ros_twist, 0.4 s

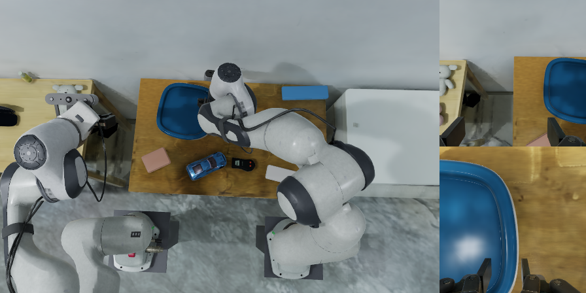R 469 16 132, -1 13 -99, -2 -99 -13, 36. L 352 362 406, 50 -2 -87, 0 -100 2, 88. Camera 69 -19 1358, 21 0 -98, 4 -100 0

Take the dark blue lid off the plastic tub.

right_twist: {linear: {x: -0.002, y: 0.006, z: -0.046}, angular: {x: 0.00, y: 0.00, z: 0.00}}
right_gripper: {position: 0.036}
left_twist: {linear: {x: 0.000, y: 0.000, z: 0.000}, angular: {x: 0.00, y: 0.00, z: 0.00}}
left_gripper: {position: 0.088}
